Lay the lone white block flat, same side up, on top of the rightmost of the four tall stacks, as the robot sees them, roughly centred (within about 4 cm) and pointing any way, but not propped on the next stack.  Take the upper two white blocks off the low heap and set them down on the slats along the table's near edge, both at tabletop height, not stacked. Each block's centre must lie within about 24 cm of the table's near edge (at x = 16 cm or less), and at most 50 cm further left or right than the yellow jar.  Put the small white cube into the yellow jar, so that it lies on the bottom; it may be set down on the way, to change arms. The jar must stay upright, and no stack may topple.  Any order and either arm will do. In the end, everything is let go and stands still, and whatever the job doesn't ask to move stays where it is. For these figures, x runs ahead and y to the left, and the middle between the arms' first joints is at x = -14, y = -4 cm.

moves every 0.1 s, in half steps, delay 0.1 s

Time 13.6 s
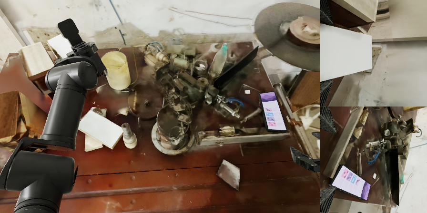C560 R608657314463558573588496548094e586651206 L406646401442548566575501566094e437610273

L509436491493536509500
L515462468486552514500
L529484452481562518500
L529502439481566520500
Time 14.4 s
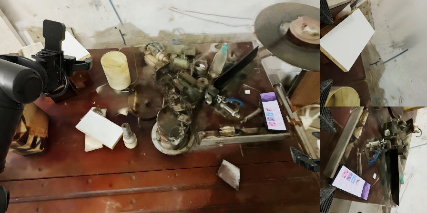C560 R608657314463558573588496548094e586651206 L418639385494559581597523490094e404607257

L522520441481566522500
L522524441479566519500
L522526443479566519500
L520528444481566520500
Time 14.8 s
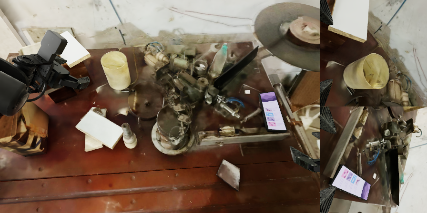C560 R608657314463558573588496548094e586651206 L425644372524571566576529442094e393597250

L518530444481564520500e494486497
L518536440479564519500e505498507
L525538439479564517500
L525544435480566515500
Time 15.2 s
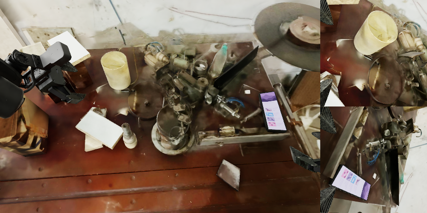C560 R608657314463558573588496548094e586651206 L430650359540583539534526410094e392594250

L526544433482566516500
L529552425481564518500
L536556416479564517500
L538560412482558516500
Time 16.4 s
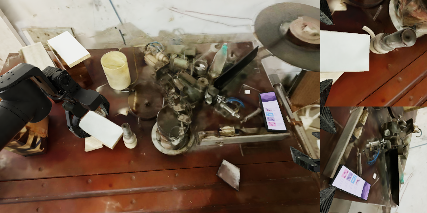C560 R608657314463558573588496548094e586651206 L444671326530594483451500413094e399599257

L498514502
L496528501
L498540500
L498544498
L501536496
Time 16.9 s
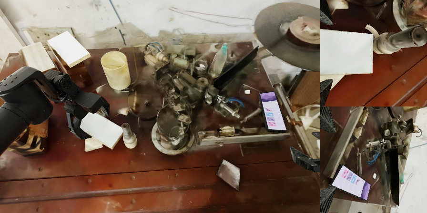C560 R608657314463558573588496548094e586651206 L443676327530594484451501413094e400600257

L500526498
L500514498500498500460
L500508498500498500460
L500504498498500500460
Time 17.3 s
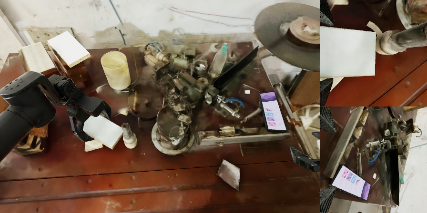C560 R608657314463558573588496548094e586651206 L443681327530594484451501413088e401602257

L500502498498500500460
L500502498500500500460
L500502498500500502460
hold
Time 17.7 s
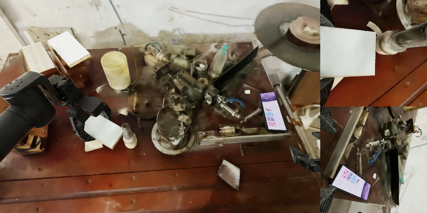C560 R608657314463558573588496548094e586651206 L444681327530594484451501413086e401602257

L496480497
L493460495
L473460476
L456472453
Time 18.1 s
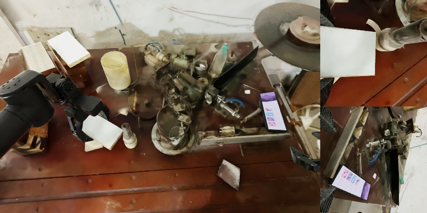C560 R608657314463558573588496548094e586651206 L442677324529594482451499413086e398601255

L466488410
L493494380
L525494364
L539494362
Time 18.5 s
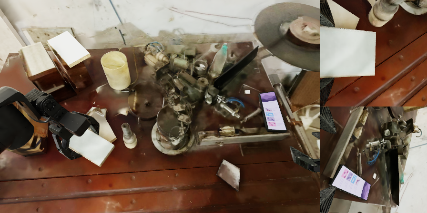C560 R608657314463558573588496548094e586651206 L437675306529594484452500412086e386597239

L551502364
L551512366
L540538384e483498437
L526558403e491506452
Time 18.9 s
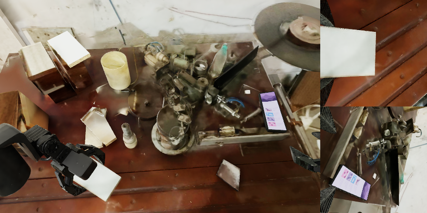C560 R608657314463558573588496548094e586651206 L446678280529594484452500412086e379593224

L513558439
L504548468
L501534494
L502524498
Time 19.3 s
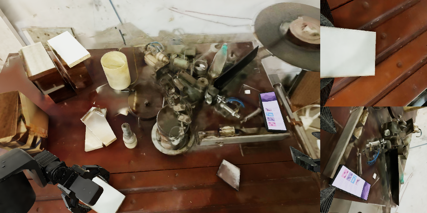C560 R608657314463558573588496548094e586651206 L448688270529594483451500413086e378594219

L502512500500500498514
L502504500500500498510
L500502500500500500509
L502498502500500500506
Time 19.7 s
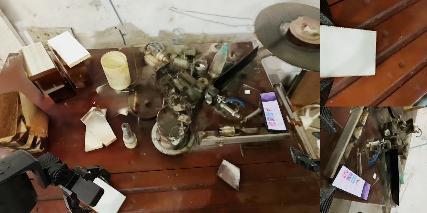C560 R608657314463558573588496548094e586651206 L448691270530594483451500413091e378596219

hold
hold
hold
L500472502
L500446502
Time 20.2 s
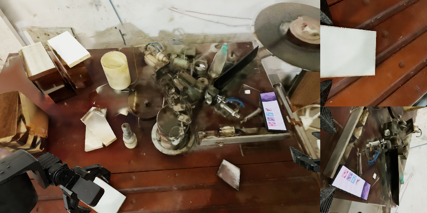C560 R608657314463558573588496548094e586651206 L448690269530594483451499413095e378595219

L497438524504504501500
L494442542504510503500
L488460587506516503500
L485476625506518503500
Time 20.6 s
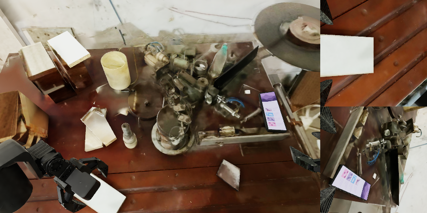C560 R608657314463558573588496548094e586651206 L447679274528594481446499416095e379594222

L478486642505520505500
L480488645507522505500
L480488645508520503500e566538602
L480488645506520503500e582530606
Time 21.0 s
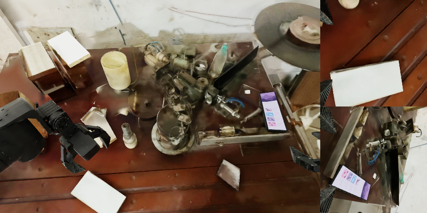C560 R608657314463558573588496548094e586651206 L443677301522596480433500426095e388600241

L481492633504516503500
L483494625504512503500
L485494593502506502500
L487496563502502502500
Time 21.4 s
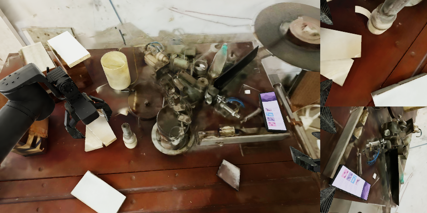C560 R608657314463558573588496548094e586651206 L440675326518596480424501434095e405603260

L492498529
L495500509
hold
hold
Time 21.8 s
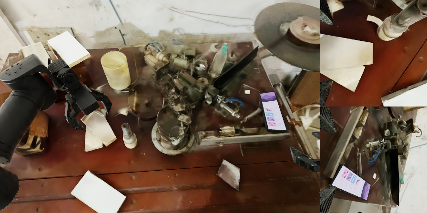C560 R608657314463558573588496548094e586651206 L439675331518597481424501435095e413602267

hold
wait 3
L500514502500502500500
L499528504
L500540500
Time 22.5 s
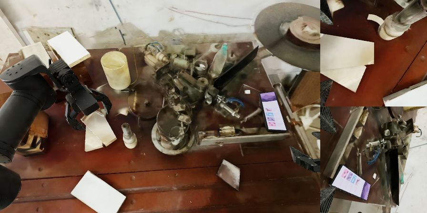C560 R608657314463558573588496548094e586651206 L439677332517597481423501436095e414602267

L498542498
L499536496
L498526498
L500514498498500502460
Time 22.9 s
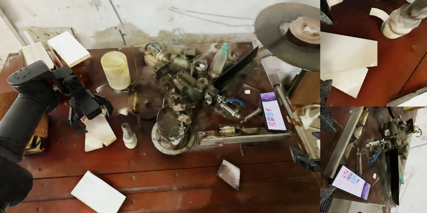C560 R608657314463558573588496548094e586651206 L439683332517597481423501436095e419604269

L500506498498500502460
L500500498500500500460
L496500499500500500460
L498502498500500500460e500492502
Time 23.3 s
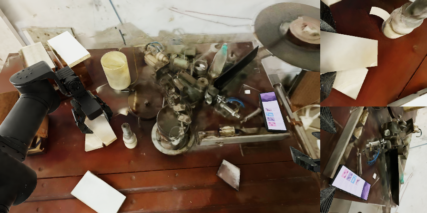C560 R608657314463558573588496548094e586651206 L439684332517597480423500436071e420604270

L498502498500500500460
L496502497500502502460
hold
hold
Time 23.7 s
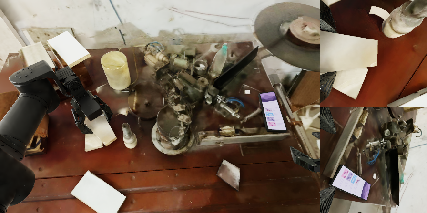C560 R608657314463558573588496548094e586651206 L439684332516597480423500436071e419603270

L499480496
L497458492
L483452463
L471456435
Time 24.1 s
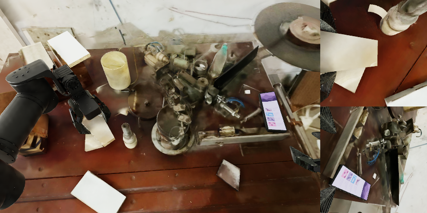C560 R608657314463558573588496548094e586651206 L437680330515597480423499436071e413602266

L454480399
L454494384
L451504376
L451506376
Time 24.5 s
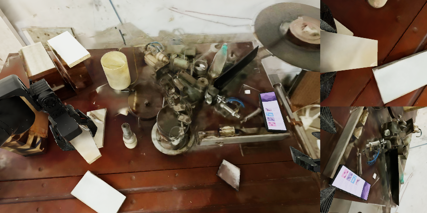C560 R608657314463558573588496548094e586651206 L427677310515597480423499436071e392599247

L449506376
L446506377
L444508377
L442510379
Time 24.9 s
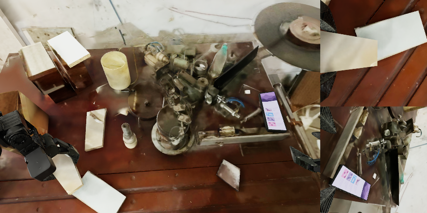C560 R608657314463558573588496548094e586651206 L416678286516597481423500436071e380593225

L448520398
L457532417
L479536449
L492536473
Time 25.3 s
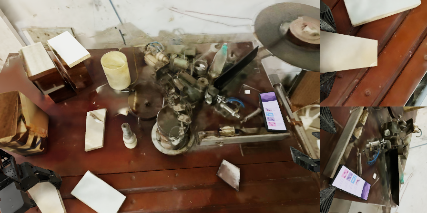C560 R608657314463558573588496548094e586651206 L405683268515597481423499436071e376586211

L503530492
L505524497
L506514499499498496525
L506506499499498496525
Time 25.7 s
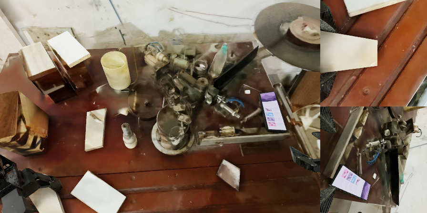C560 R608657314463558573588496548094e586651206 L404689266515597480423499436071e376587211

L506500499500500498523
L508500499500500498513
L506500499500500498505
L504500501
